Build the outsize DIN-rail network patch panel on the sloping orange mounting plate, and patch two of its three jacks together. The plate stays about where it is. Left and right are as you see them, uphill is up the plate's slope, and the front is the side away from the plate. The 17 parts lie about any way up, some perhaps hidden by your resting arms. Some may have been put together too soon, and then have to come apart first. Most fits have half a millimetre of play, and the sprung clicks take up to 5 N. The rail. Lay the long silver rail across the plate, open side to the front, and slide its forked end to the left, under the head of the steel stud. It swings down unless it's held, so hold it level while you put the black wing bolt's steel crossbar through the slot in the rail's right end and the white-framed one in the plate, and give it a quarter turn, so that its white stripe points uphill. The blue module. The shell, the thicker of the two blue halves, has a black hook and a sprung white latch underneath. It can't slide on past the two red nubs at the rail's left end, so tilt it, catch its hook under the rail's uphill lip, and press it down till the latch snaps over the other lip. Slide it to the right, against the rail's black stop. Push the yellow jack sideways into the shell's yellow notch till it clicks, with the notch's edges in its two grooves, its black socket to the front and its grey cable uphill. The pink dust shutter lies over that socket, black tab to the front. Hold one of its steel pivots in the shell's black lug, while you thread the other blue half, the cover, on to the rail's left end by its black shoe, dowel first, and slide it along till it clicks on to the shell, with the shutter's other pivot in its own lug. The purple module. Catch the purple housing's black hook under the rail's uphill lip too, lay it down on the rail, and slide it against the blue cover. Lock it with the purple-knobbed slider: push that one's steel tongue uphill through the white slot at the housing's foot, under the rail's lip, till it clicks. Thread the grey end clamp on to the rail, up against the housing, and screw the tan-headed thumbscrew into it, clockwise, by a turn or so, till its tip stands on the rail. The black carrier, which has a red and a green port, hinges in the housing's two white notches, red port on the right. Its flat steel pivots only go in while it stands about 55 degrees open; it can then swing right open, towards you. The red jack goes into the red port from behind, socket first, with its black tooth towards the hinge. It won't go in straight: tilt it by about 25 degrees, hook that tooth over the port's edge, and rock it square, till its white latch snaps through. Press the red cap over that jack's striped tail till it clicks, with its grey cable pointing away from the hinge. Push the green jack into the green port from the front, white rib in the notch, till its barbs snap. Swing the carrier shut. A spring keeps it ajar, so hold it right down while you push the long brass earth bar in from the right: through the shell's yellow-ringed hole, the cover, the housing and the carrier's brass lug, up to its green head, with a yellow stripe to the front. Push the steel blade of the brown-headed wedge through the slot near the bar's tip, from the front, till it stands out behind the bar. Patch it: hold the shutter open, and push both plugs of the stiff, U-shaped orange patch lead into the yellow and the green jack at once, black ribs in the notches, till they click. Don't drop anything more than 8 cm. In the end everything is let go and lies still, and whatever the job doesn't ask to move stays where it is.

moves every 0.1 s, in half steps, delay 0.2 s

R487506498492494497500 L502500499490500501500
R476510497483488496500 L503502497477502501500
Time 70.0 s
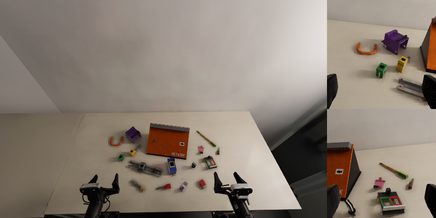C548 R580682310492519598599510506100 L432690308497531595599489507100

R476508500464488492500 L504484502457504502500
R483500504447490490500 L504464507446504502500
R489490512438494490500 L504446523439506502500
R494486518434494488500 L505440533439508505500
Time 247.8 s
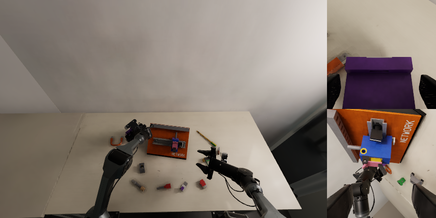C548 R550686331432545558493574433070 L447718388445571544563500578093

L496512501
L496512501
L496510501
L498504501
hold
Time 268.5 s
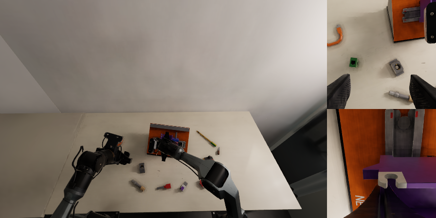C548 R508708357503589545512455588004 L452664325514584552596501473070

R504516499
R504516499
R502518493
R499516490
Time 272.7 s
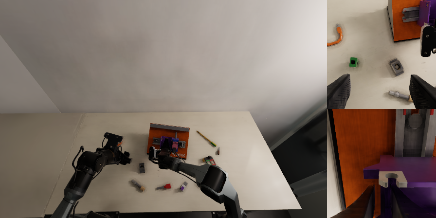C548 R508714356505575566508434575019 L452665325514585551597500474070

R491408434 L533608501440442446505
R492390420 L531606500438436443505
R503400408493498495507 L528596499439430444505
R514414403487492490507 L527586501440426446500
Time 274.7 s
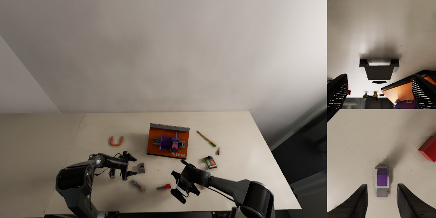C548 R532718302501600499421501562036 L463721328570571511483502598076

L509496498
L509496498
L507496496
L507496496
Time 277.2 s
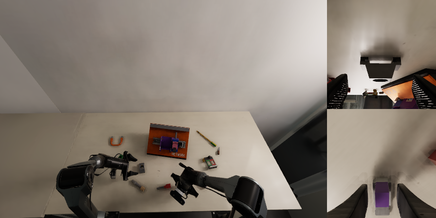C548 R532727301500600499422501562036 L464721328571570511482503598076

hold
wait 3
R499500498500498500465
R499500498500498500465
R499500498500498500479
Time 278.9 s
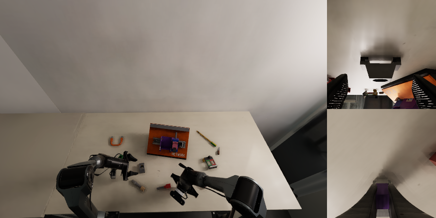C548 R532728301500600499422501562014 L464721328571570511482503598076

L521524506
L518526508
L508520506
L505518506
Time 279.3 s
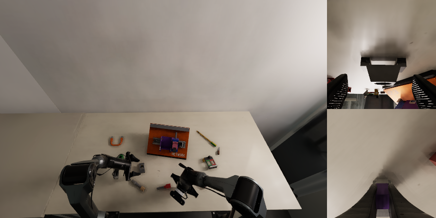C548 R532728301500600499422501562014 L468723328572568510483504598076

L505518506
L507518508
L507518508
L507518508
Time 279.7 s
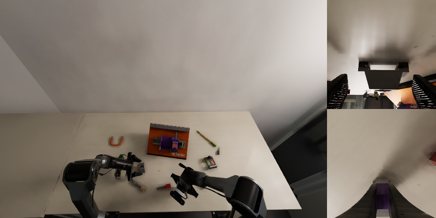C548 R532728301500600499422501562014 L470725329572568510483504598076

L504516507
L500512506
L497508505
L495506504
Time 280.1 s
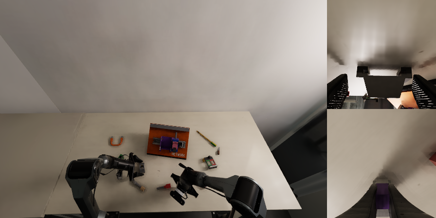C548 R532728301500600499422501562014 L472727329572568510483504598076

L495506504
L495506504
L495506504
L497504503
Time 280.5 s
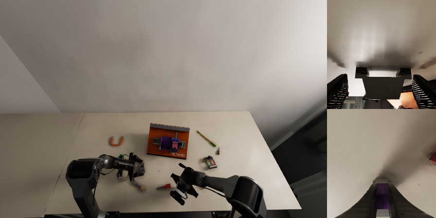C548 R532728301500600499422501562014 L472727329572569510482504598076

hold
hold
hold
L500498500500502500460
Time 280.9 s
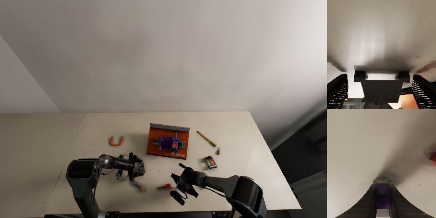C548 R532728301500600499422501562014 L472728329571570510482503598076

L500498500500502500460
L500500500500500500460
L498500501500502500460
L500498500500502500460
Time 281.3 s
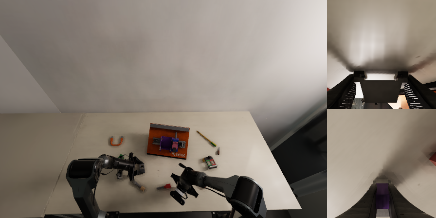C548 R532728301500600499422501562014 L472728329571570510482503598057

L500500500500500500460
hold
hold
hold
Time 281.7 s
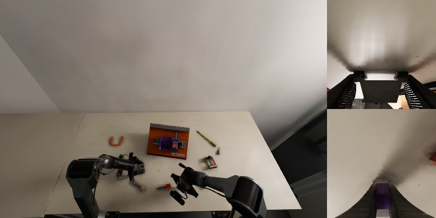C548 R532728301500600499422501562014 L472728329571570510482503598057

hold
R500492500 L500492500
R500482500 L500484500
R499468511505496496490 L500464503504502499490
R495456522509492495490 L499442508509504498490
R482464568528478484490 L501410523532514494490
R475478612546466471490 L503386534551522488490
R451488645562454465490 L501366541572530488490
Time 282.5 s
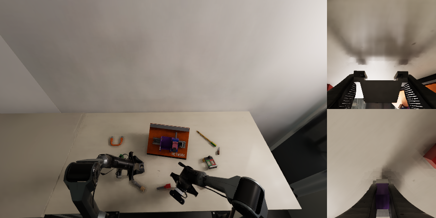C548 R531725303501600501420500560014 L471724330571570511484501599057

R434494660569450464490 L498356541586536490490
R410488653572448470490 L497352534594536493490
R396484642571448476490 L498352528595534494490
R409486621558458485490 L498378520578526496490
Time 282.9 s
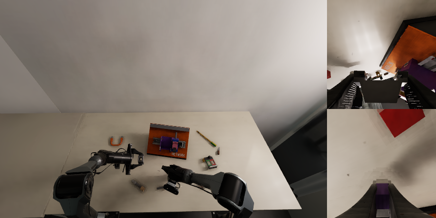C548 R522724324513593533407500537014 L471705336577560522500466594057

R427492602545468491490 L499404511561518498490
R459498575527482495490 L500440506534510497490
R480500557514492498490 L501462504519504497490
R492496536508498501490 L501474504510500497490
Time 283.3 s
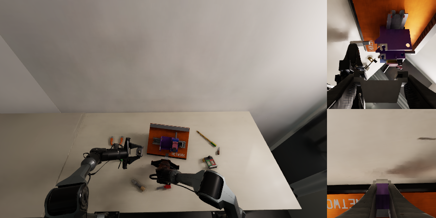C548 R508725342510579561401501515014 L471690339581549532512433573057

R497492524 L500478503509500498490
R495490515 L500478503507500496490
R495488512 L500478503507500496490
R495490512 L500482503506500498490
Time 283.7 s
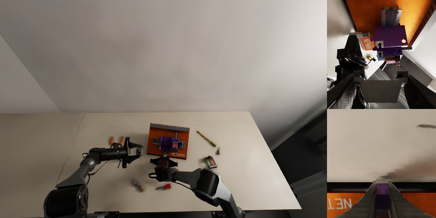C548 R507726346510577563401502513014 L471688339582548532512431571057

R495490512 L501488502
R496490511 L501494502
R498494507
R500496503
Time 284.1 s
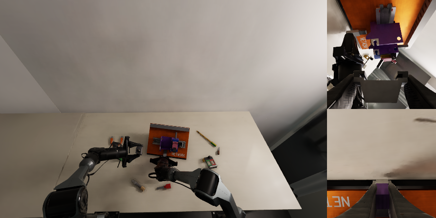C548 R507726347509576564401501512014 L471686339582546534512429569057

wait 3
R501498504
R502496506
R502496509
R502494509
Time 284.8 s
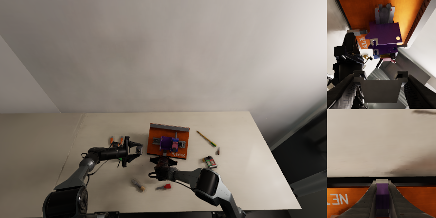C548 R506725348509576565401501512014 L471686340582546534511428569057

R501494507
R501496504
R501496502
R500496500
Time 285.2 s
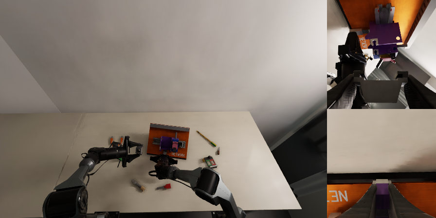C548 R507724349509575565401500513014 L471686340582546534511428569057

R500496500
R500494500
R502496499
R502496499
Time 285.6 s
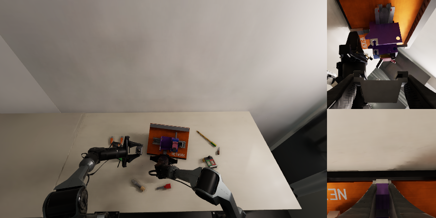C548 R507724350509575565401501512014 L471686340582546534511428569057

R501494502
R503492503
R501492502
R501494502
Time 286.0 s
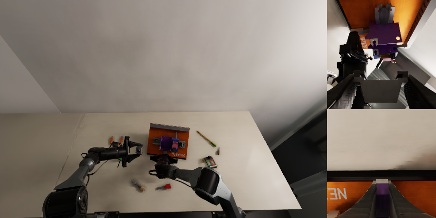C548 R507724350509575565401501512014 L471686340582546534511428569057

R501494502
R501494502
R501494502
R501494502
R501494502
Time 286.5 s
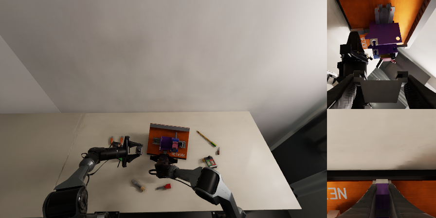C548 R507724350509576565401501512014 L471686340582546534511428569057

R500496500
hold
hold
hold
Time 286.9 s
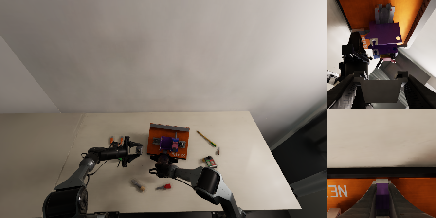C548 R507723351509576565401501512014 L471686340582546534511428569058

R500498500
R501496504
R501492510
R503486516
R504484517
R504482517
R504484517
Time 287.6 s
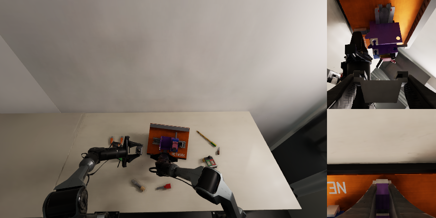C548 R507722352508576564401501512014 L471686340582546534511428569057

R505488515
R505494509
R504496505
R504496505
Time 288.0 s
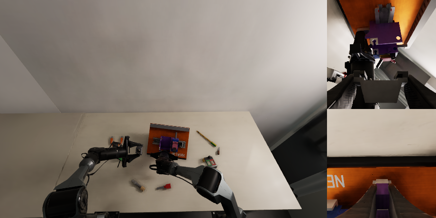C548 R507720353508576564401501512014 L471686340582546534511428569058

R504496505
R504496505
R503496503
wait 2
R501500502502500499514
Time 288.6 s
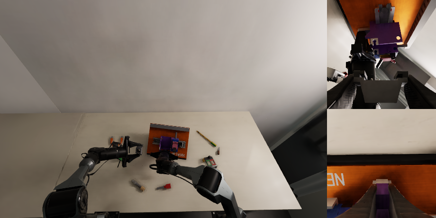C548 R507720354508576565401500512014 L471686340582546534511428569058

R501500502502500499509
R503500500502502499506
hold
R497502497
R496502498
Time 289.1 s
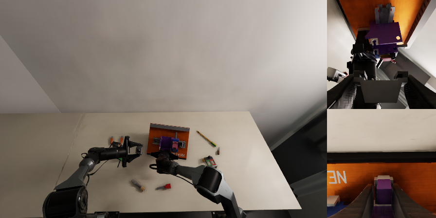C548 R508719354509576565401501513022 L471686340582546534511428569058

R496504498
R499502498
R499504498
R499504498
R499504498
R499504498
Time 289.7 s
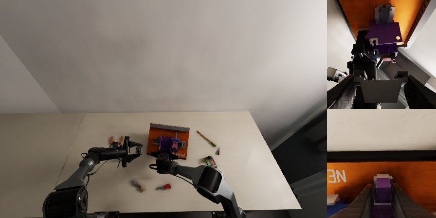C548 R508719354509575565401501513022 L471686340582546534511428569058

R500504497
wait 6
R498494491 L500510518498498501490
R496486483 L500520537496496501490
R494462463 L503548577491494505490
R491438447 L507574607485490507490
R492406423500500503505 L514596620485488510490
R491388407498502501505 L519610621484488512490
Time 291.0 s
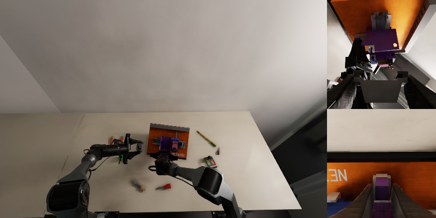C548 R507717351510575566401502513022 L471688347582547534512429570058

R517408409489514509507 L530600596487490509490
R542434419480528514505 L540586571490492506490
R574482442470552526507 L537556540494494505490
R600520457459570532505 L532536522497496503490
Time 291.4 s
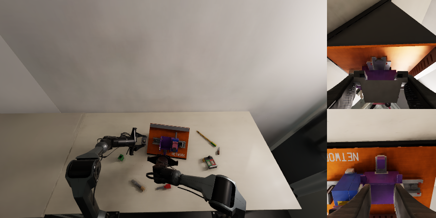C548 R506701338510576565401499516029 L475704364577553534511435576058

R606540461457586539507 L518520511
R601544461457592542505 L508514506
R583536452460594542507 L501514504
R571530447461594544505 L500514503
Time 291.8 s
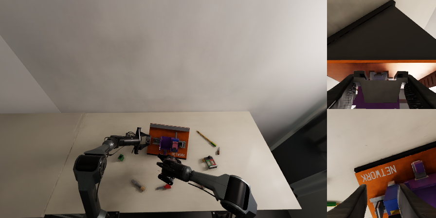C548 R519703332516587547412492546037 L479708368577554534510437577058

R554522446464596544507 L500514503
R542516445467596544505 L498510501
R528510447468598543506 L500506500
R519504449468598543500
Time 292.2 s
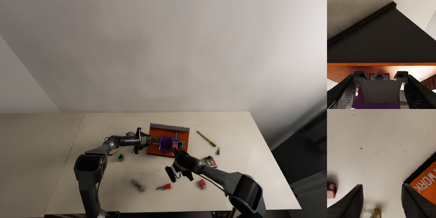C548 R534709324515597518450492586046 L480709368576555534510437577058

R508498457468598543507
R501492462470598542505
R492486470471598540507
R488482476471600540500
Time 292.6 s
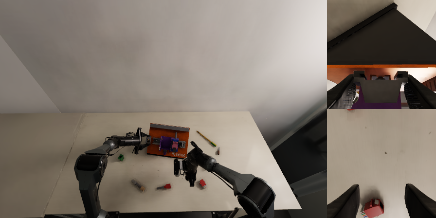C548 R540711314497600493509507599055 L480710368576555535511437577058

R484476487471600540506
R482472494471600540500
R481466503471600540507
R482462510471600540505
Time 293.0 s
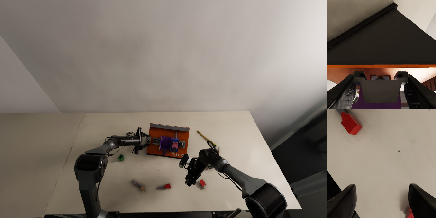C548 R539709309472595484556529577063 L480710368576555535511437577058

R484460521473598542500
R488456529473598542500
R494454539471598543500
R499452545471598546500
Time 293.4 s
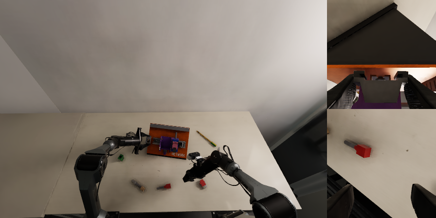C548 R538705308450586488578550538068 L480710368576555535511437577058

R507450552472598548500
R513448555472596548500
R524448561474596549500
R533448564473594552500
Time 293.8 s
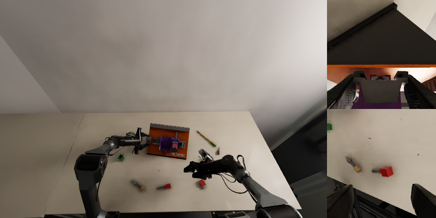C548 R537697315430570510568571479068 L480710368576555535511437577058

R546448563475592553500
R555448564477590554500
R550458552484574546500
R544466542489558536500
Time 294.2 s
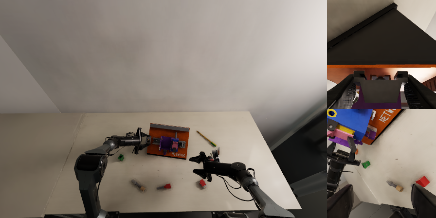C548 R542690324425554537527577442068 L480710368576555535511437577058

R528478526496534520500
R517486517501518510500
R511492509503510503500
R508494506503508503500
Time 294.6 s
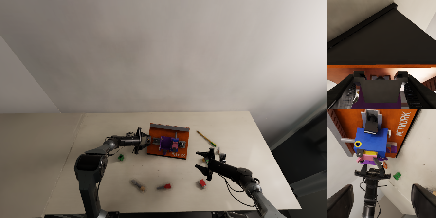C548 R548686329429545554496574432068 L480710368576555535511437577058

R508494506503506500500
R507494508503506500500
R505494506
R504496505
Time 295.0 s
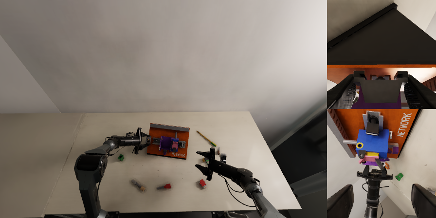C548 R548686330430545555494574433068 L480710368576555535511437577058

hold
hold
hold
hold
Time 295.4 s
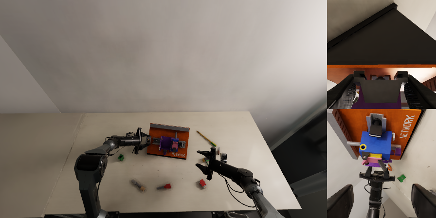C548 R549685330431544557493574433068 L480710368576555535511437577058

L504502499500500500509
L509502498
L513502500
L514502498
L511502498
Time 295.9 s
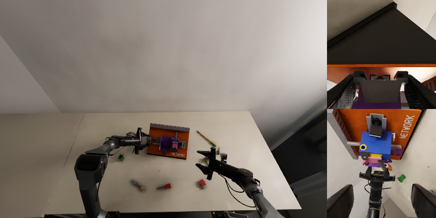C548 R549685330431544557493574433068 L480710368576555535511437577058

L509502498
L506502498
L503502497
L505500496
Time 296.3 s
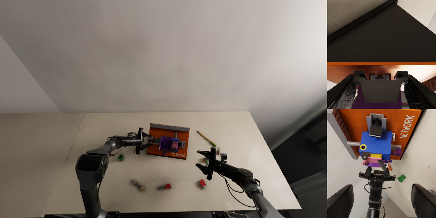C548 R549685330431544557493574433068 L482710368576555535511437577058

L505500496
L503500497
L503498497
L504498499
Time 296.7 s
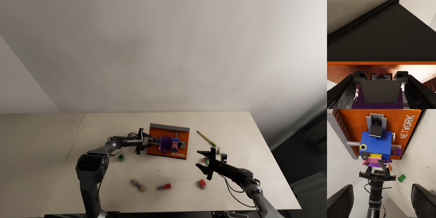C548 R549685330431544557493574433068 L483710368576555534511437577058

L506498498
L507498499
L507498499
L506498498
L504498499
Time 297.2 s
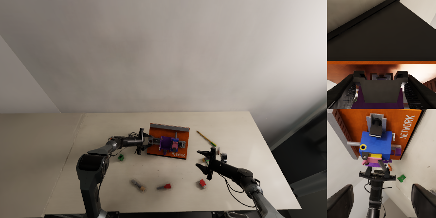C548 R549685330431544557493574433068 L483710368576555535510437577058

L503498497
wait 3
L513498497
L525500495
L534500494
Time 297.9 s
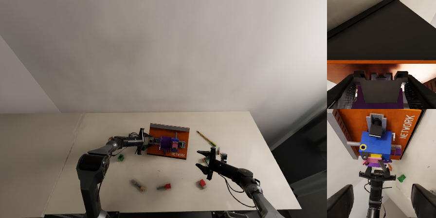C548 R549685330431544557493574433068 L484710368576555535510437577058

L536500496
L534500494
L530500495499500498500
L523498496
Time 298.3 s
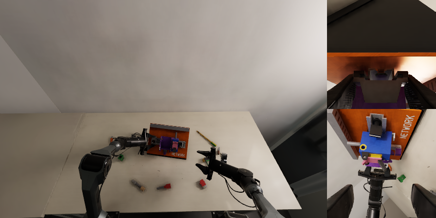C548 R549685330431544557493574433068 L489710367576555535510437577058

L519500497
L519500497
L521500497
L520500499
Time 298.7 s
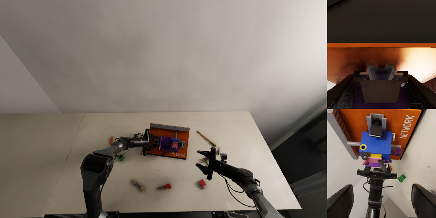C548 R549685330431544557493574433068 L492710367576555535510437577058

L519500497
L519500497
L514500498
L510500499
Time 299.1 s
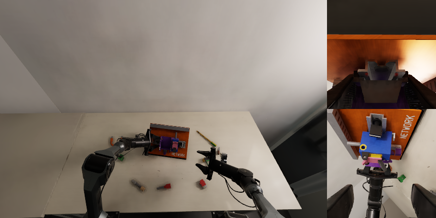C548 R549685330431544557493574433068 L495710366576555535510437577058

L507500499
L507500499
L507500499
L506500500
hold
